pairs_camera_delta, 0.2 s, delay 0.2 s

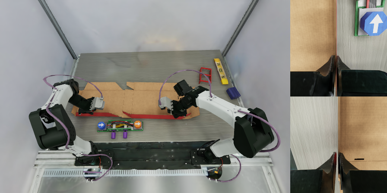R 170 107 845, -41 47 78, 3 -85 53, 2. L -303 93 859, 45 47 76, -3 86 -52, 2. Camera 853, -2 -50 -87

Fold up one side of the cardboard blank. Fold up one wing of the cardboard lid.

R: position x=-2 y=+19 z=+5 rotation rx=-0.5 ry=+0.2 rz=-0.7 grip=-2 | L: position x=-3 y=+24 z=+3 rotation rx=-1.5 ry=-1.1 rz=+0.1 grip=-2
